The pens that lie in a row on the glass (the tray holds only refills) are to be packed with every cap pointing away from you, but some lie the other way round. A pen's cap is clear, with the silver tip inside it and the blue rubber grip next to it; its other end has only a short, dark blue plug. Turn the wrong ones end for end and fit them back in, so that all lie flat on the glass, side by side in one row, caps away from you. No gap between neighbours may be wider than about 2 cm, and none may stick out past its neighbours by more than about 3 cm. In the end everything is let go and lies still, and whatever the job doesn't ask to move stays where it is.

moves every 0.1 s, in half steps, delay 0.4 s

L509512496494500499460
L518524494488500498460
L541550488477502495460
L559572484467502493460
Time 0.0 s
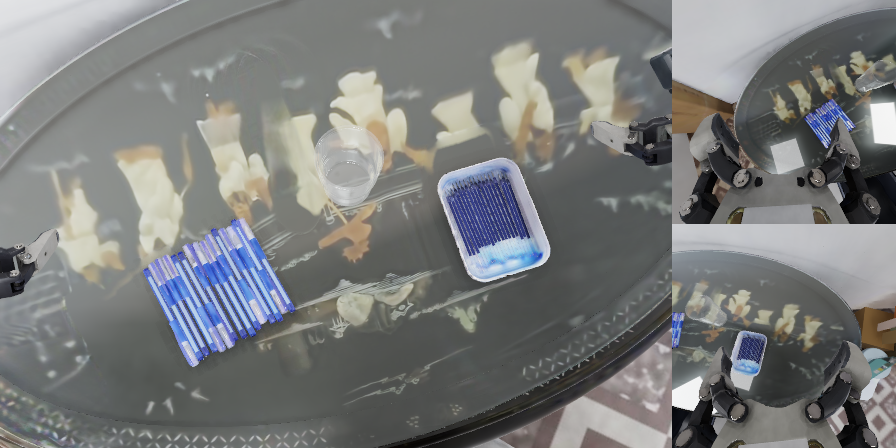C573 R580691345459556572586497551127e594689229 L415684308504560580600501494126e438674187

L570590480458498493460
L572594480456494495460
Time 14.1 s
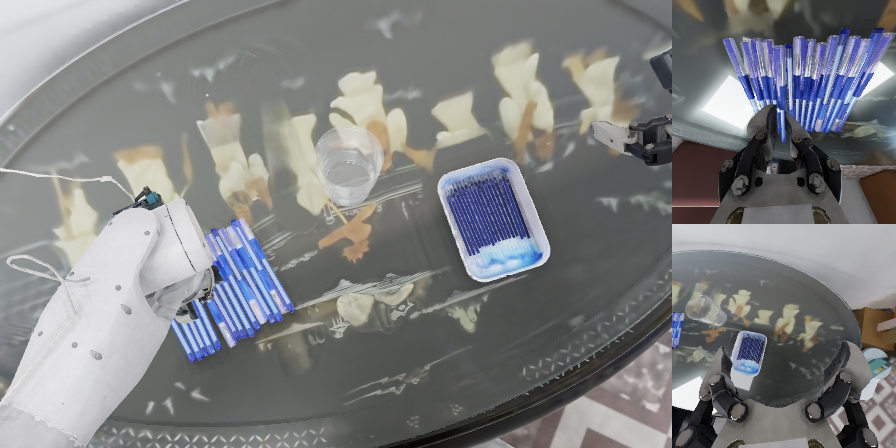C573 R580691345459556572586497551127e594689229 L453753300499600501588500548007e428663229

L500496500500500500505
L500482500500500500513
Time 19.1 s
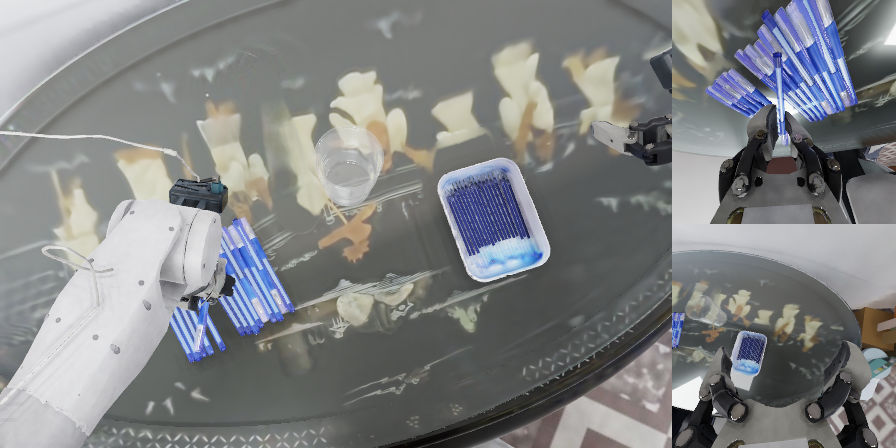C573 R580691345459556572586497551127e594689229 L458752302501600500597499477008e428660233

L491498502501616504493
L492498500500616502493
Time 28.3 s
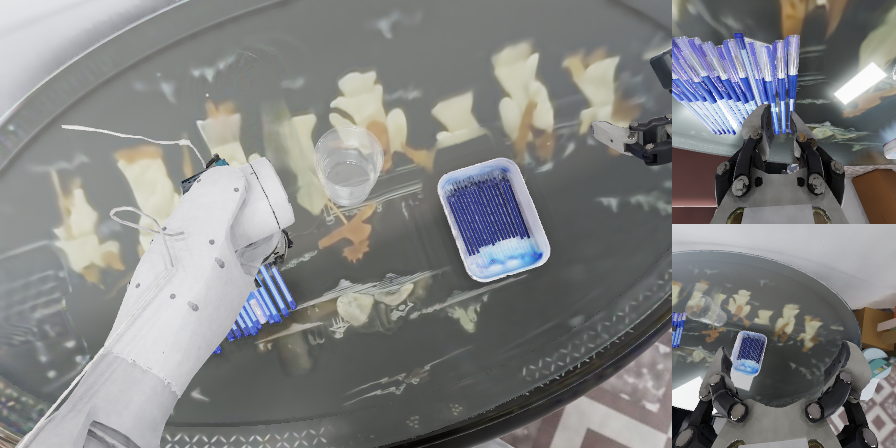C573 R580691345459556572586497551127e594689229 L474753311500600500587499549021e447664240

L480500498
L492500498
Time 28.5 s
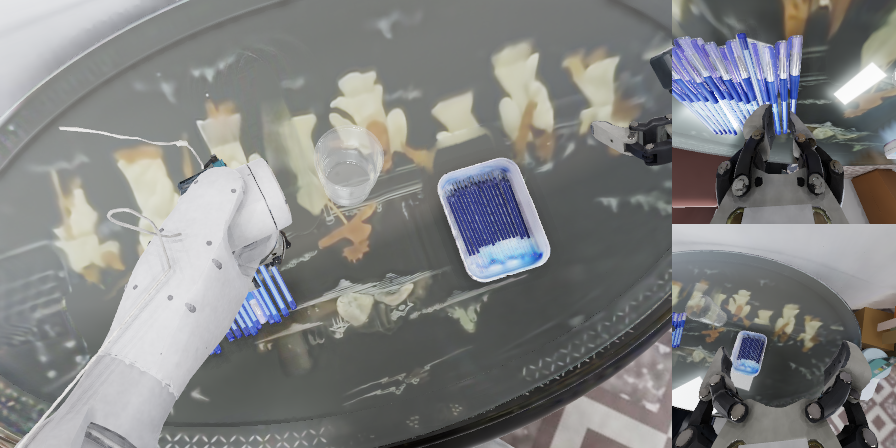C573 R580691345459556572586497551127e594689229 L472753311501600500587499549014e446664240

hold
hold
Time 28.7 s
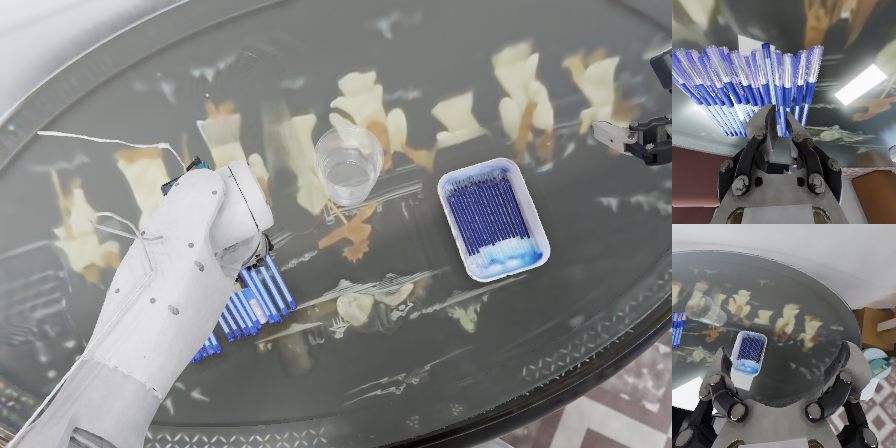C573 R580691345459556572586497551127e594689229 L467753310500600500587500550009e443664239

hold
hold
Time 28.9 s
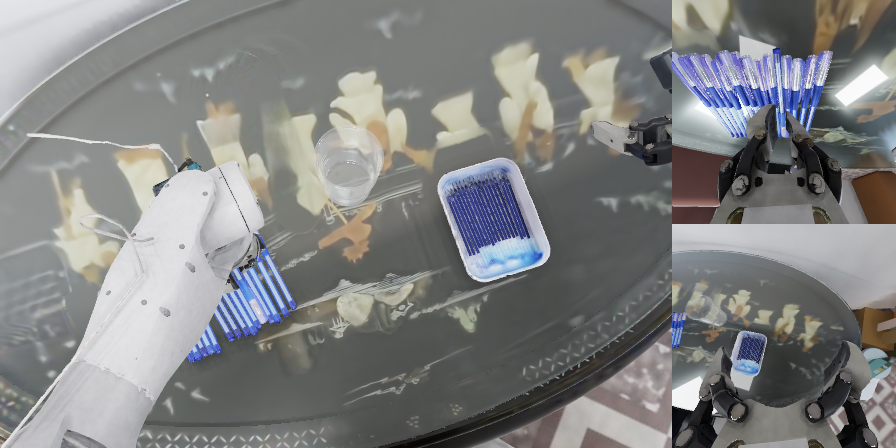C573 R580691345459556572586497551127e594689229 L466753310500600500587500550009e442664238

L500504498
L501510496
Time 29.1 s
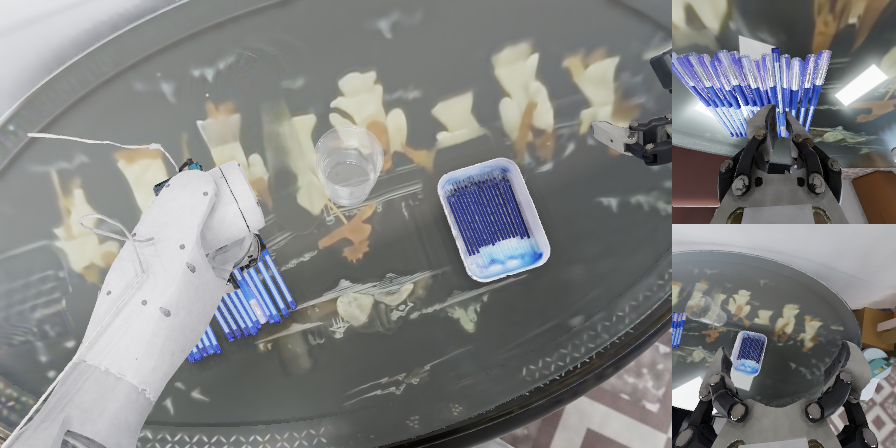C573 R580691345459556572586497551127e594689229 L466753310500600500587500550009e442664238

L500516498
L500518500
L500516500
L500514500
L500510498
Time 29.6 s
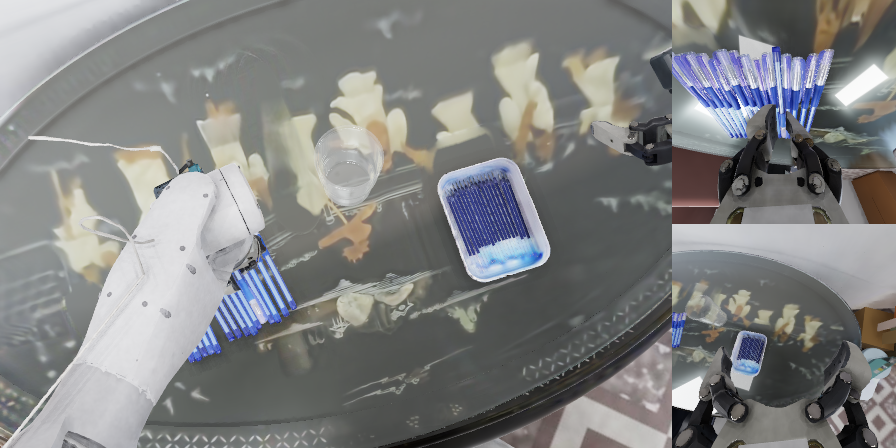C573 R580691345459556572586497551127e594689229 L466754310500600500587500550009e443664238

L500504500
L500500500500498500490
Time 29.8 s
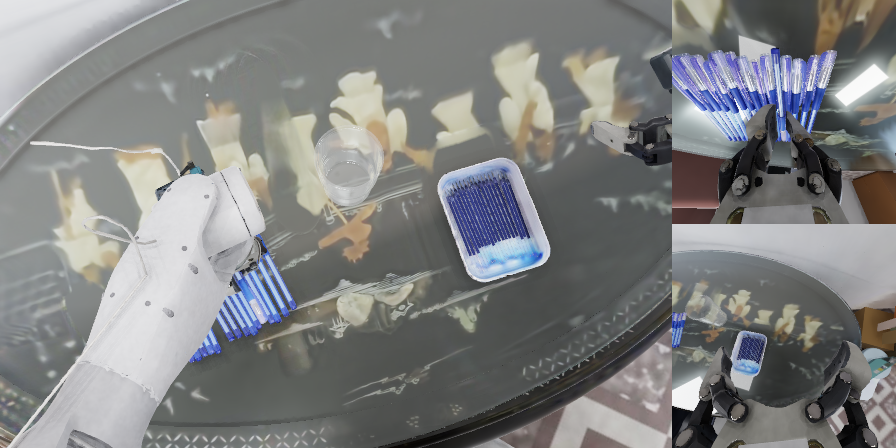C573 R580691345459556572586497551127e594689229 L466756310500600500587500550009e444665238

L500500502500500500490
L502492502500500500492
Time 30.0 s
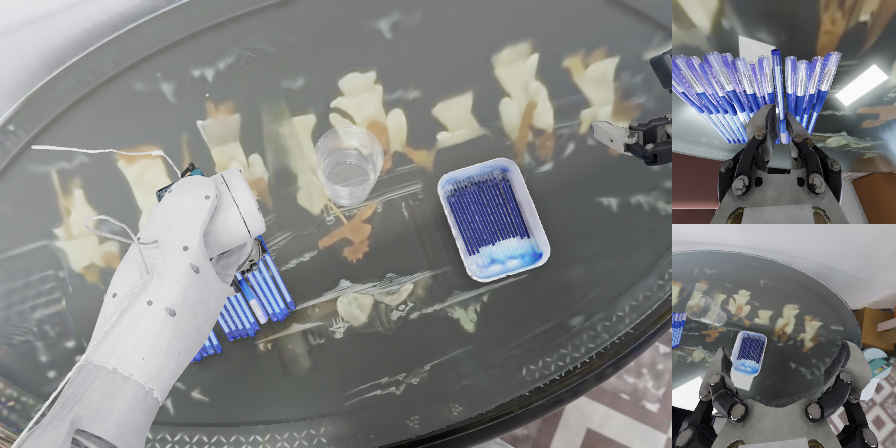C573 R580691345459556572586497551127e594689229 L466757310500600500587500550009e444665238

L502484502500500500493e498506491
L500478502502500500493e494506491
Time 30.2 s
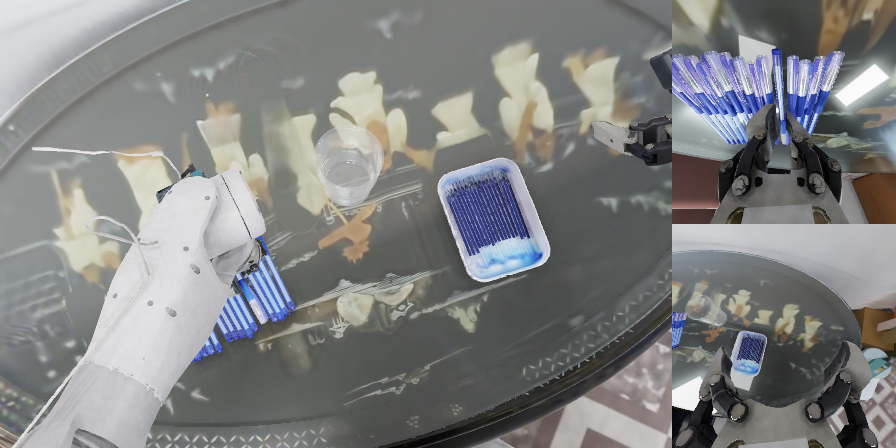C573 R580691345459556572586497551127e594689229 L466758309500600500587500550009e444665238

L504478501
L502480500
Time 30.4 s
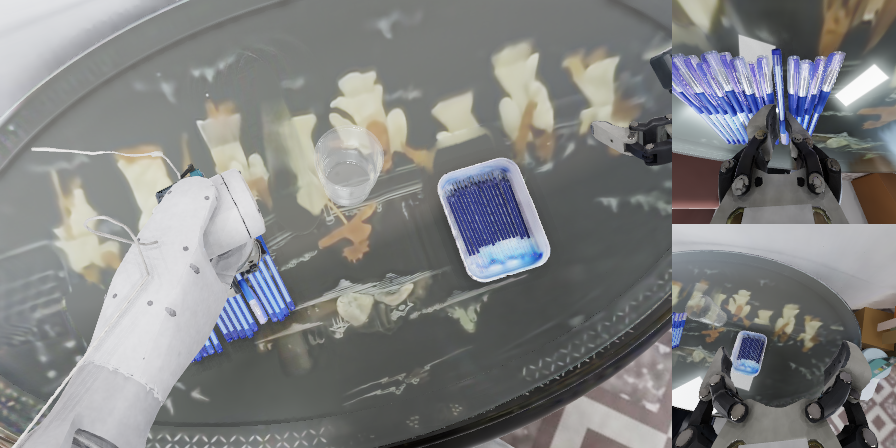C573 R580691345459556572586497551127e594689229 L466757309500600500587500550008e444665238

L500488502
L500494502
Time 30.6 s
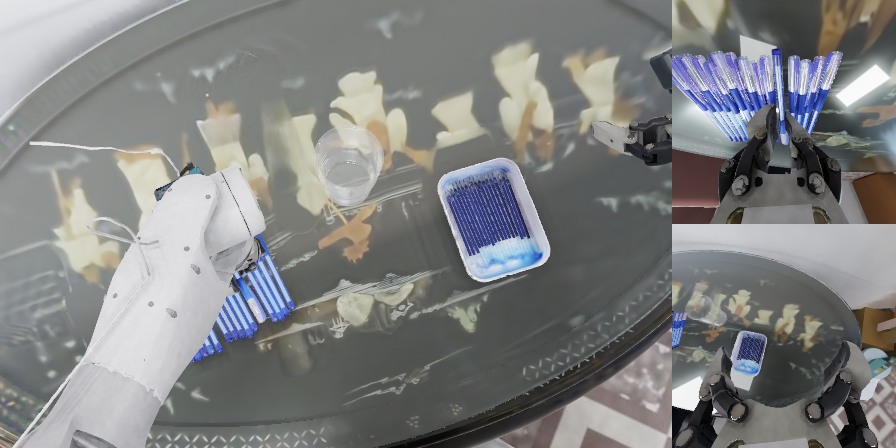C573 R580691345459556572586497551127e594689229 L465756310499600500587501550008e444665238

hold
hold
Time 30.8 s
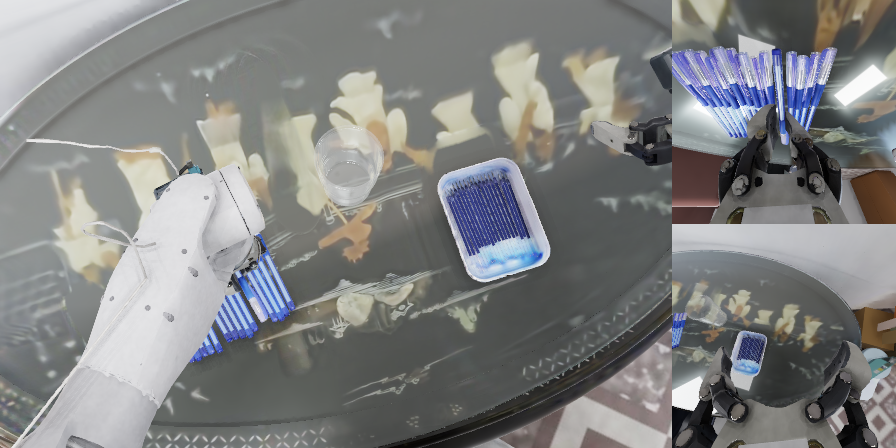C573 R580691345459556572586497551127e594689229 L466754309500600500586500550008e443665237

hold
L498494502500518500493
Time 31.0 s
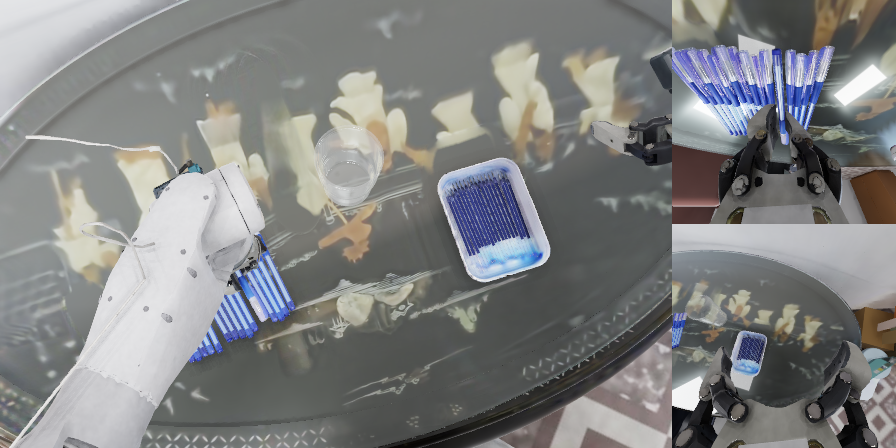C573 R580691345459556572586497551127e594689229 L466753309500600500586500550008e443665237

L498490502500536500493
L498492502500572500493
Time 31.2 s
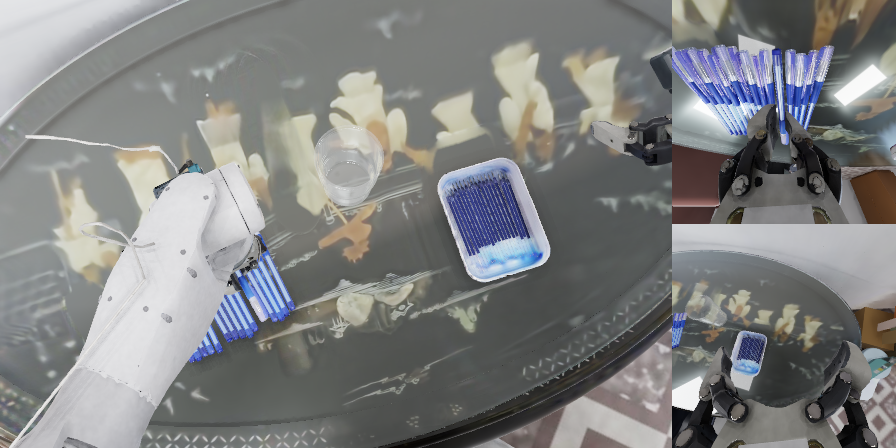C573 R580691345459556572586497551127e594689229 L466753309500600500586500550008e443665237

L500496500500600500493
L496498499502612502493
L496500499502614502493
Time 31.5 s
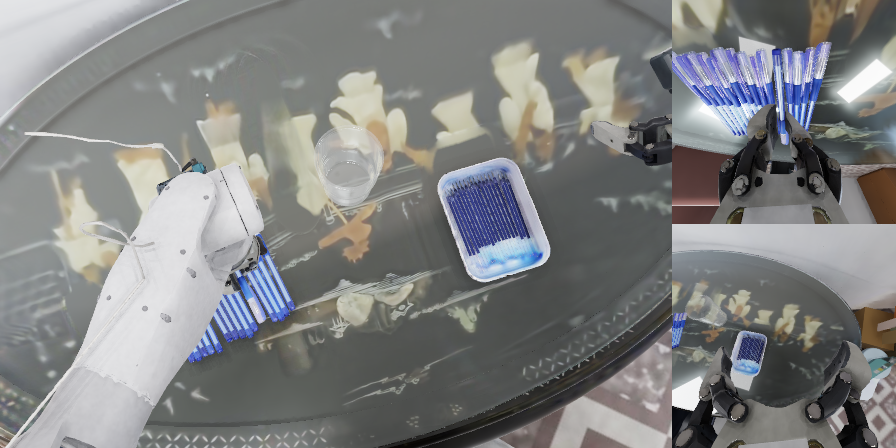C573 R580691345459556572586497551127e594689229 L466752309500600500590500543008e442665237

L498500500502614502493
L498498500502616502493
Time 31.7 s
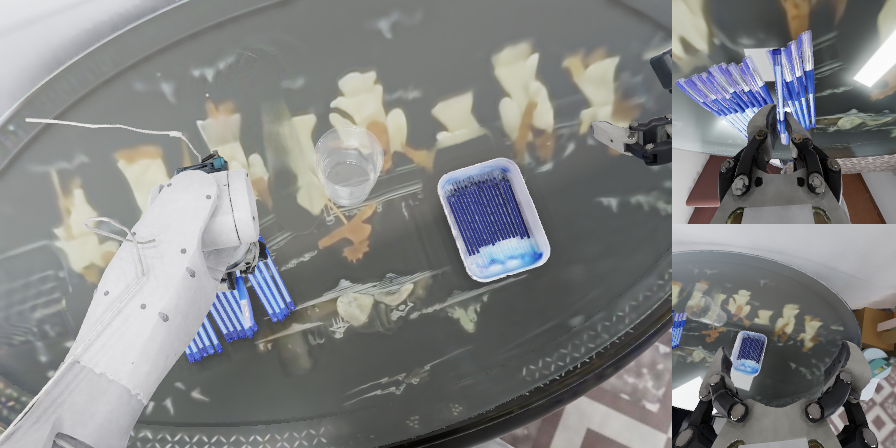C573 R580691345459556572586497551127e594689229 L467752310501600500599499514008e440663239

L496498499500616502493
L497500497500614502493
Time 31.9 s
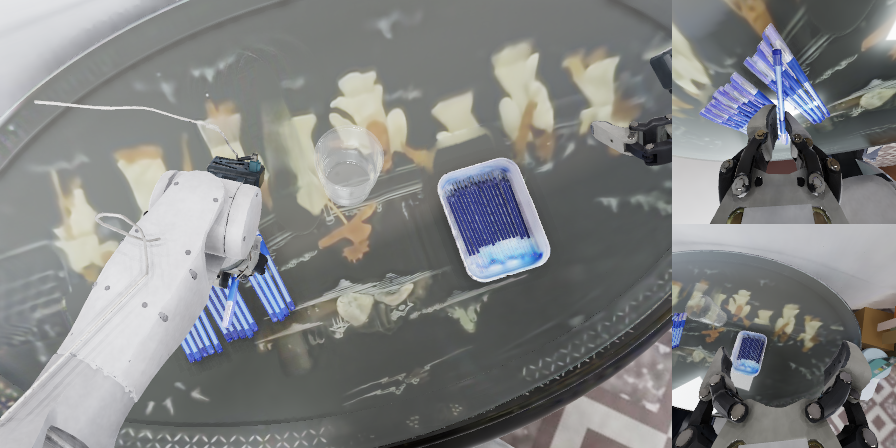C573 R580691345459556572586497551127e594689229 L468751309501600500596499473008e437661240

L497500497500614502493
L497500495500616502493
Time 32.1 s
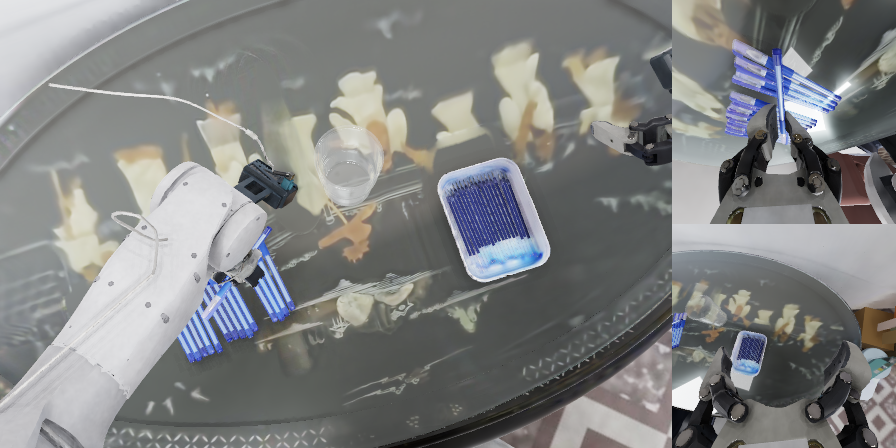C573 R580691345459556572586497551127e594689229 L469751309501600500576499436008e435658242

L498498498500616502493
L495498495498616502493
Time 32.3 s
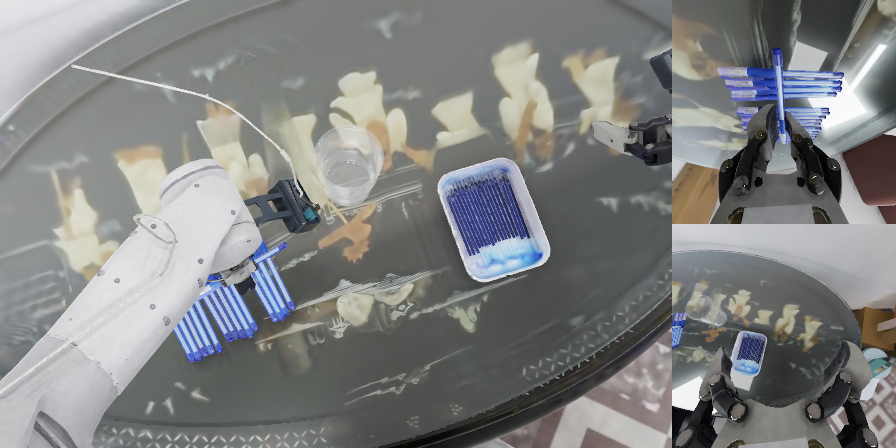C573 R580691345459556572586497551127e594689229 L469751308501600500543500410008e434655244

L489498494499616504493e511404566
L488498489497622505493e523404564
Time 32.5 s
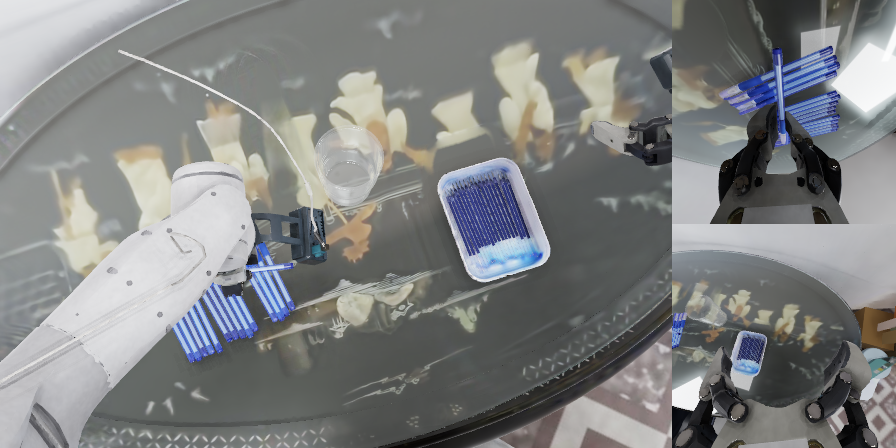C573 R580691345459556572586497551127e594689229 L469752307501600500502500400008e432652246

L480506488496598507493e528430549
L475512491496564509493e526464530
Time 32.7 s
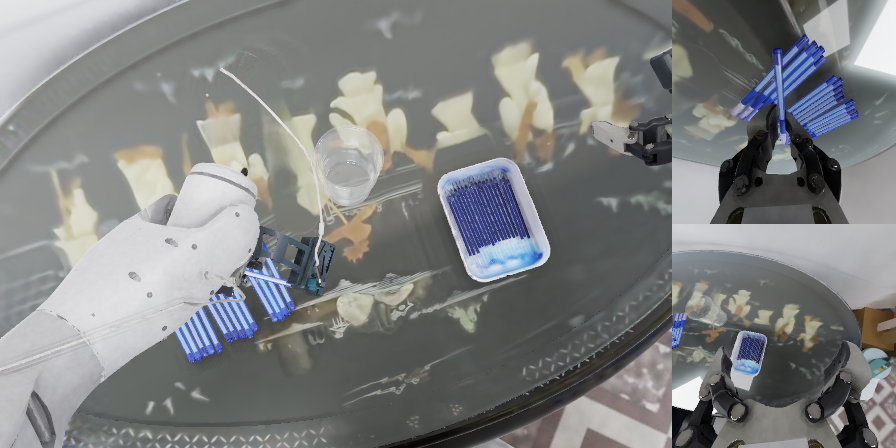C573 R580691345459556572586497551127e594689229 L470752307502600501468502405008e432647250

L482522496499526506493
L496530499
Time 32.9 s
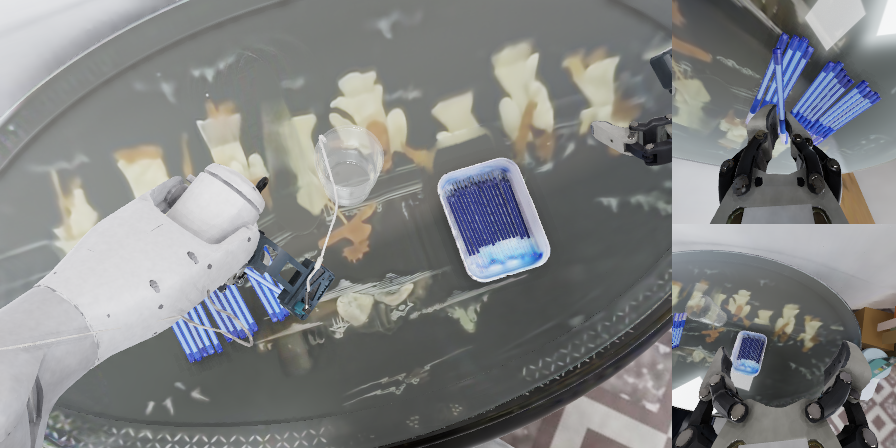C573 R580691345459556572586497551127e594689229 L471752307503600502438504422008e432640255

L498526498
L501518496
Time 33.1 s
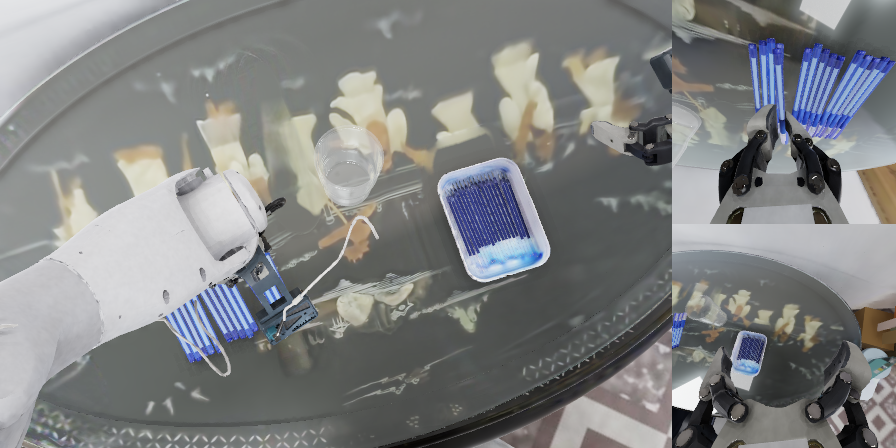C573 R580691345459556572586497551127e594689229 L470752305502600500416501445008e435634259

L500504500500500500514
L500496498500500500505
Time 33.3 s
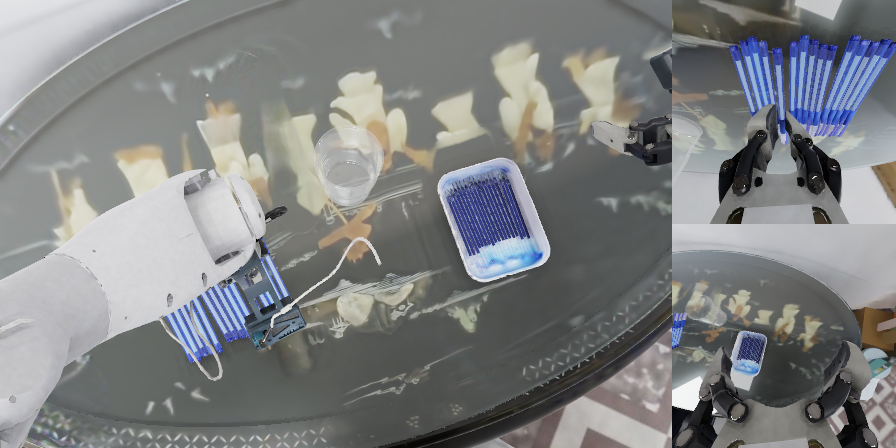C573 R580691345459556572586497551127e594689229 L468754306500600500413500451008e437634260

L500482498500500500512
L500472500500500500507
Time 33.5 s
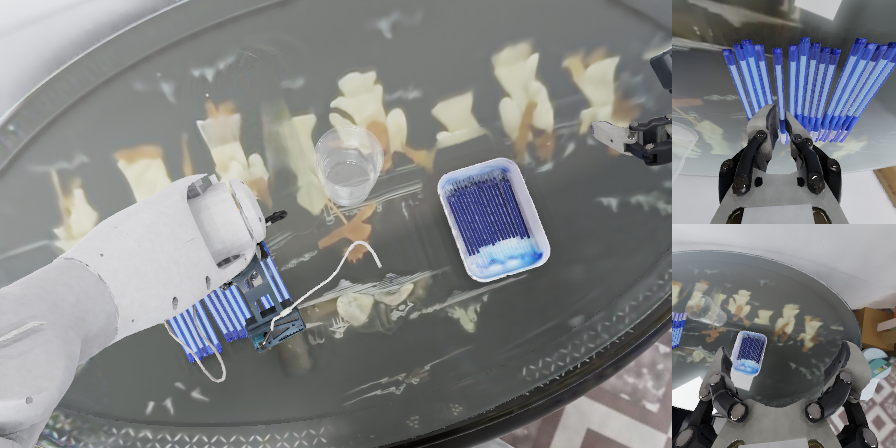C573 R580691345459556572586497551127e594689229 L468757305500600500413500451008e438635260

L501480504500500500506
L503492503e503488507
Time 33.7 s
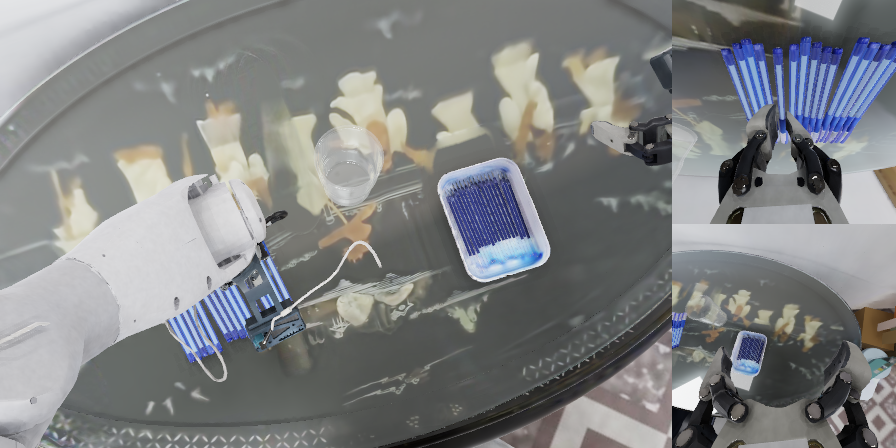C573 R580691345459556572586497551127e594689229 L468757305500600500413500451012e438636260

hold
hold
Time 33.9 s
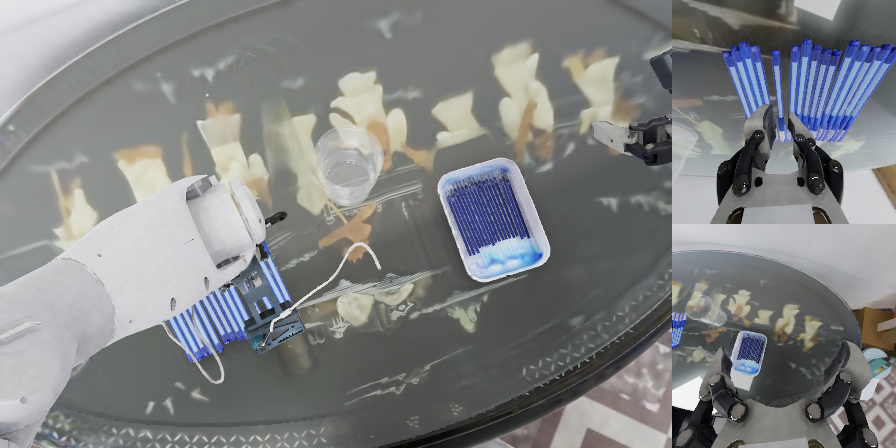C573 R580691345459556572586497551127e594689229 L468755305500600500413500451018e437634260

hold
hold
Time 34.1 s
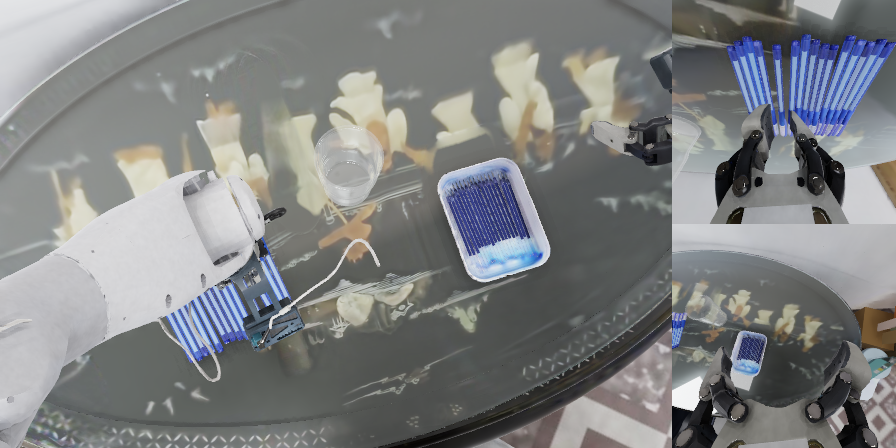C573 R580691345459556572586497551127e594689229 L468754305500600500413500451021e437633260

hold
L500480500500500500540
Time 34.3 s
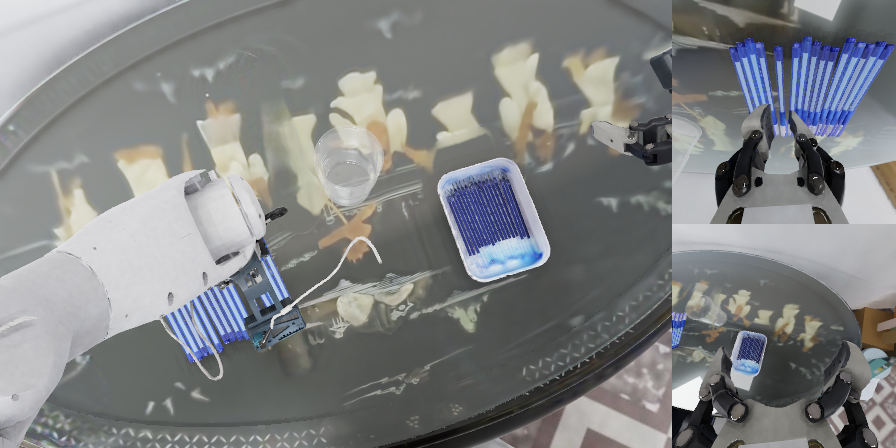C573 R580691345459556572586497551127e594689229 L468753305500600500413500451021e437632261

L498458500500500500540
L482416498500500500540
L469384493500500500540
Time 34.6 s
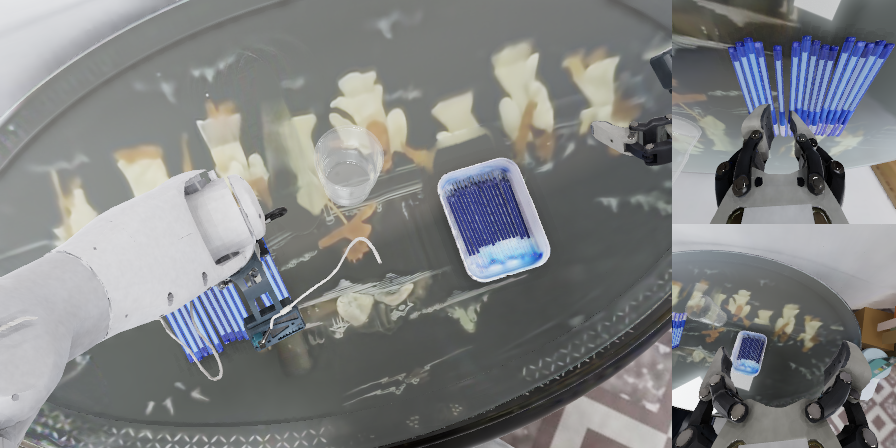C573 R580691345459556572586497551127e594689229 L468753305500600500413500451021e437632261

L441376490502500498540
L423384479502500498540
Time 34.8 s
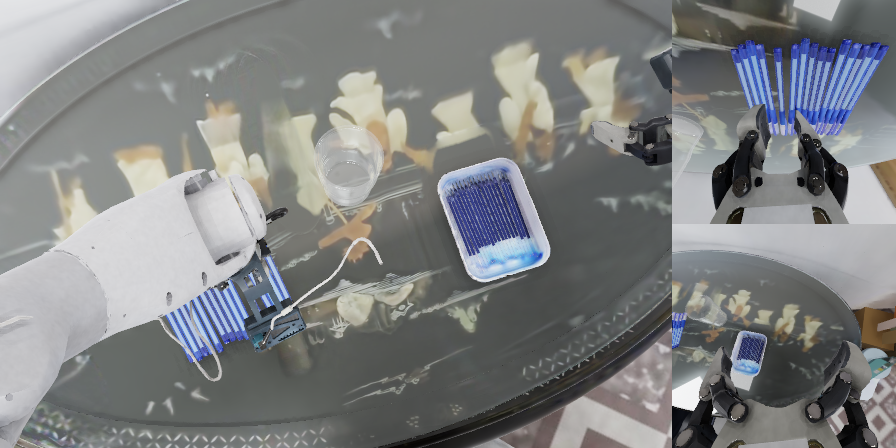C573 R580691345459556572586497551127e594689229 L468751305500600499413499451043e436630261

L396408468500500500531e429402448
L385424463500500500518e439412442
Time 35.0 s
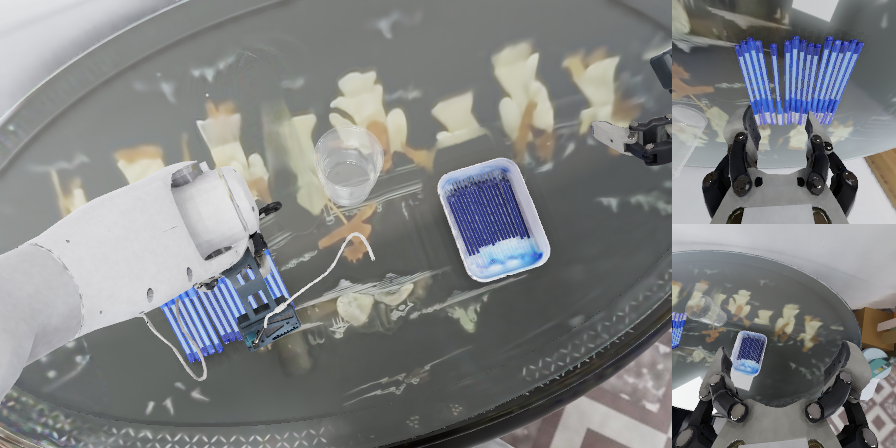C573 R580691345459556572586497551127e594689229 L466742304499600499413499451071e431624260

L371444460500498502507
L369458460
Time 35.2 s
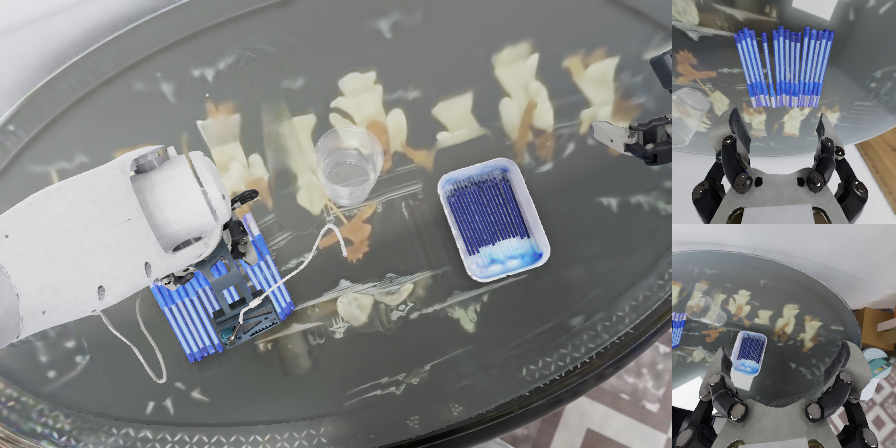C573 R580691345459556572586497551127e594689229 L460730302500600500413500451101e423614257

L389474464
L406482470
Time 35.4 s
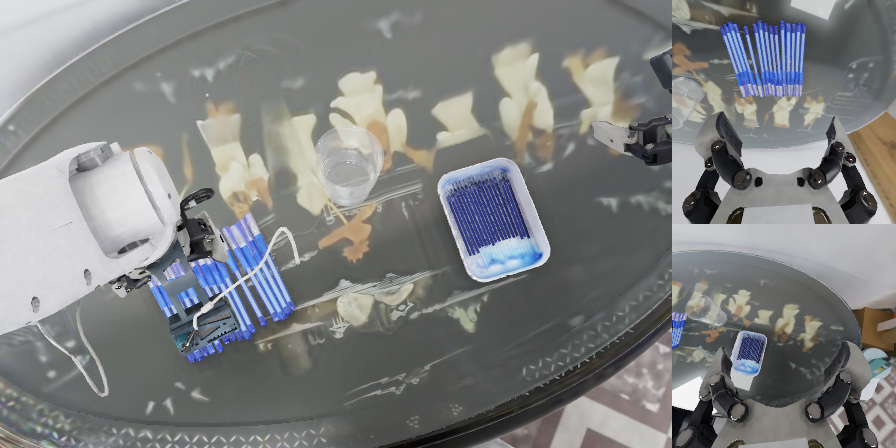C573 R580691345459556572586497551127e594689229 L450722299501600500413500451122e416605251

L437490478
L458494487
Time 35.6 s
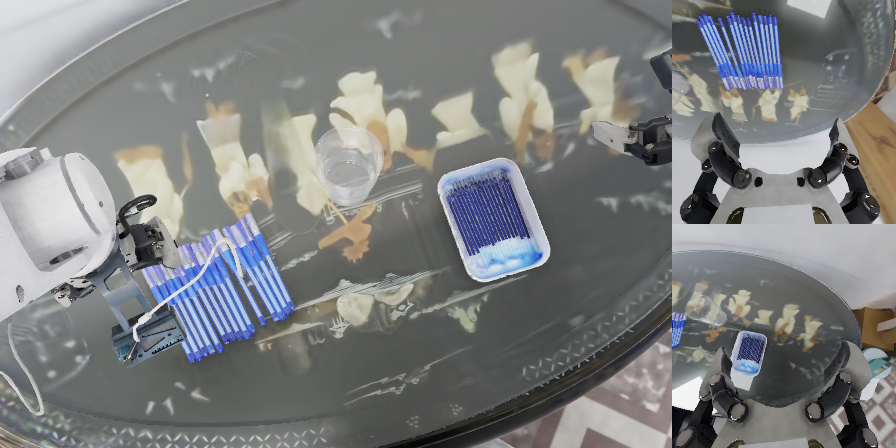C573 R580691345459556572586497551127e594689229 L437716296500600500413500451125e410599245

L481498494
L490500498
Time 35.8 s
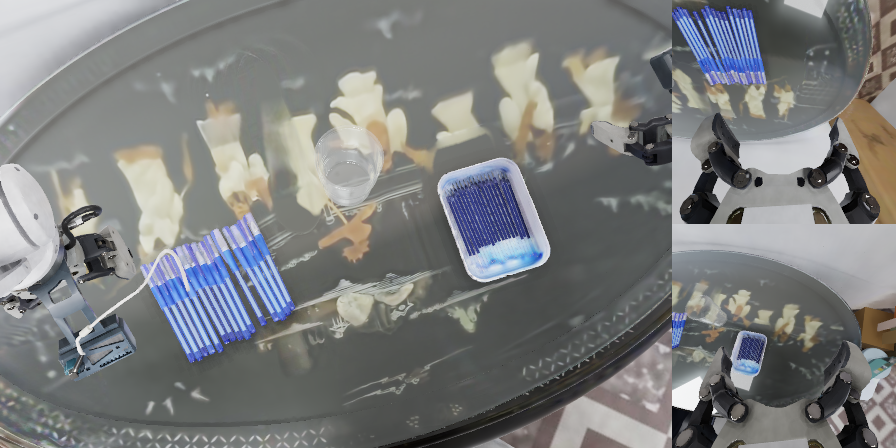C573 R580691345459556572586497551127e594689229 L426714292500600500413500451125e406596239

L498500500
hold
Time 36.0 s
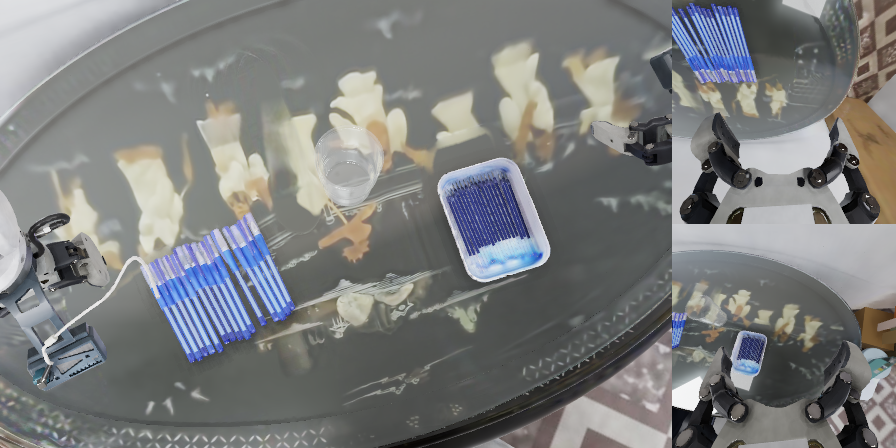C573 R580691345459556572586497551127e594689229 L421713291500600500413500451125e404595236

hold
hold
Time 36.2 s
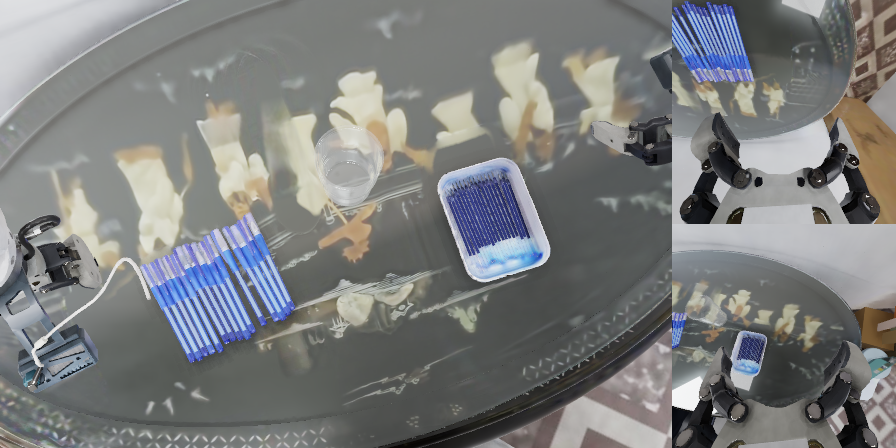C573 R580691345459556572586497551127e594689229 L419713290500600500413500451125e404595236

hold
hold
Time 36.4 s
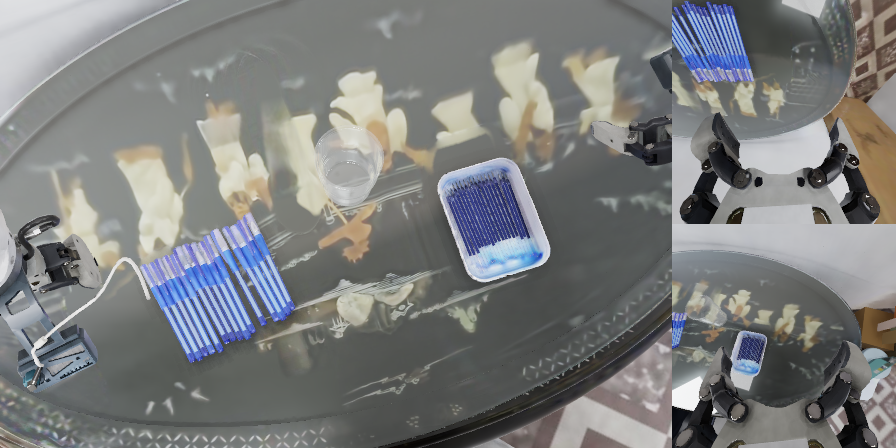C573 R580691345459556572586497551127e594689229 L419713290500600500413500451125e404595236

hold
hold
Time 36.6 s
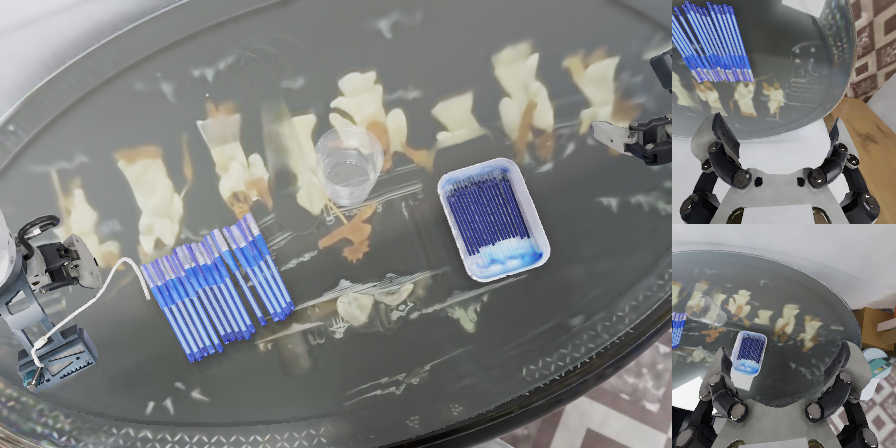C573 R580691345459556572586497551127e594689229 L419713290500600500413500451125e404595236

hold
hold
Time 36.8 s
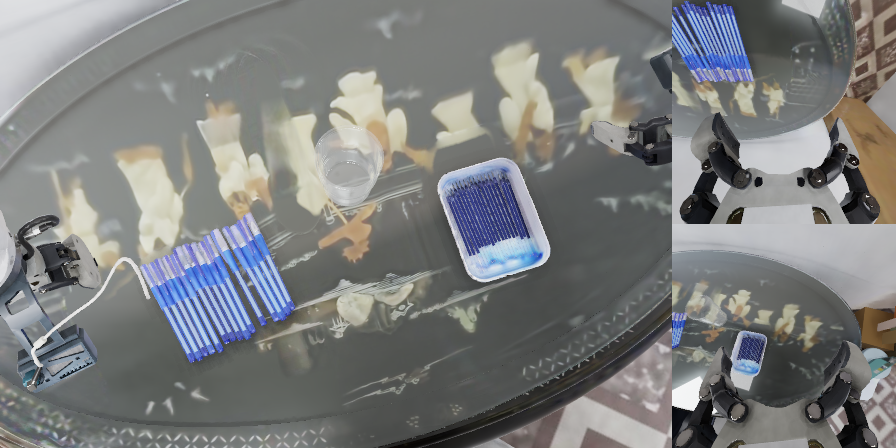C573 R580691345459556572586497551127e594689229 L419713290500600500413500451125e404595236

hold
hold
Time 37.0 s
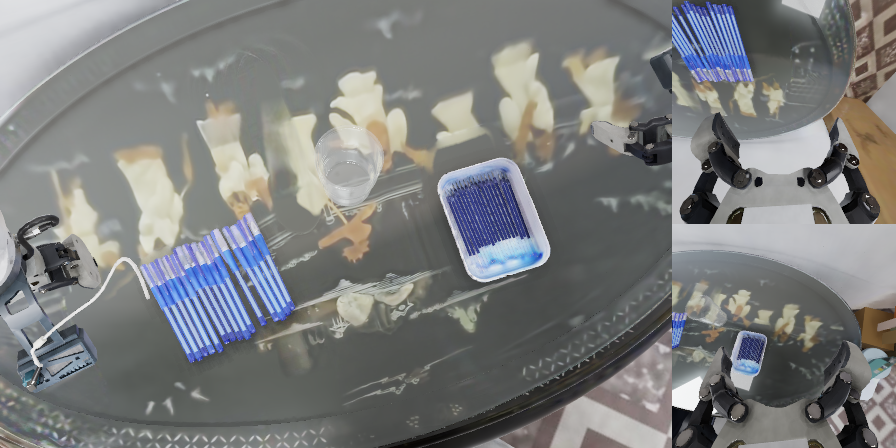C573 R580691345459556572586497551127e594689229 L419713290500600500413500451125e404595236

done
